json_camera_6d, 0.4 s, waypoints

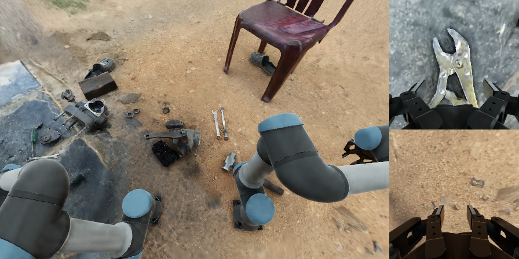R 719 137 877, -3 51 86, 54 74 -41, 36. L -817 413 864, -3 50 86, 35 -80 48, 85. Camera 1072, 2 -50 -87
{"right": {"position": [0.719, 0.137, 0.877], "rotation": [0.844, -0.450, 0.291, 0.535, 0.736, -0.415], "gripper": 0.036}, "left": {"position": [-0.817, 0.413, 0.864], "rotation": [-0.937, -0.316, 0.150, 0.349, -0.804, 0.481], "gripper": 0.085}}

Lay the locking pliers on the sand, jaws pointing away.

{"right": {"position": [0.719, 0.137, 0.877], "rotation": [0.844, -0.450, 0.291, 0.536, 0.736, -0.415], "gripper": 0.036}, "left": {"position": [-0.817, 0.431, 0.894], "rotation": [-0.936, -0.316, 0.154, 0.351, -0.804, 0.480], "gripper": 0.085}}
